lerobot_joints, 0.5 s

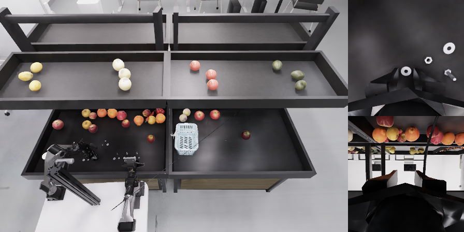R joints 0 12 -5 2 19 -2, 188 -295 274, 94 -1 -34, 1 100 -1, 29. L joints -30 130 -66 -2 34 3, 310 120 17, -2 0 -100, 50 86 -1, 29. Camera -445 -565 1627, 60 -2 -80, -4 -100 0
{"right_j1.pos": -0.4, "right_j2.pos": 11.7, "right_j3.pos": -5.1, "right_j4.pos": 2.0, "right_j5.pos": 18.8, "right_j6.pos": -2.3, "right_grip.pos": 34, "left_j1.pos": -29.6, "left_j2.pos": 129.9, "left_j3.pos": -66.3, "left_j4.pos": -1.8, "left_j5.pos": 34.2, "left_j6.pos": 2.6, "left_grip.pos": 34}

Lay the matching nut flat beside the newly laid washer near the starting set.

{"right_j1.pos": -0.4, "right_j2.pos": 11.7, "right_j3.pos": -5.1, "right_j4.pos": 2.0, "right_j5.pos": 18.8, "right_j6.pos": -2.3, "right_grip.pos": 35, "left_j1.pos": -20.3, "left_j2.pos": 136.9, "left_j3.pos": -94.8, "left_j4.pos": -0.8, "left_j5.pos": 55.1, "left_j6.pos": 1.3, "left_grip.pos": 34}
